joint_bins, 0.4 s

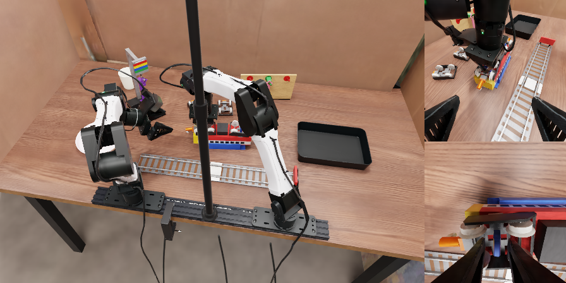R joints 47 126 109 -70 3 40, 316 71 90, 11 2 -99, 13 -99 -1, 25. L joints 23 59 42 -60 62 76, 217 184 193, 46 -76 -46, -86 -51 -1, 85. Camera -472 -96 919, 65 11 -75, 17 -99 0

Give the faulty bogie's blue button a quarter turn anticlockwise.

126 123 127 130 126 118 0 128 128 128 128 128 128 241
